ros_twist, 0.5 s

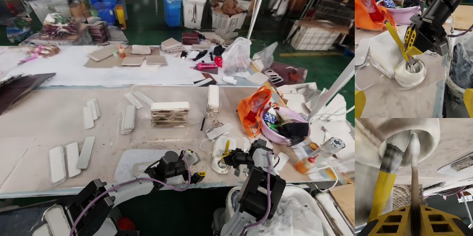R 386 -278 114, 37 67 -64, -78 60 18, 9. L 297 -128 186, 42 -86 -28, -90 -44 0, 94. Camera -56 -38 879, 68 3 -73, 7 -100 2

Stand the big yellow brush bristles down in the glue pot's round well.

right_twist: {linear: {x: 0.001, y: 0.000, z: -0.001}, angular: {x: 0.00, y: 0.00, z: 0.00}}
right_gripper: {position: 0.022}
left_twist: {linear: {x: 0.000, y: 0.000, z: 0.000}, angular: {x: 0.00, y: 0.00, z: 0.00}}
left_gripper: {position: 0.094}
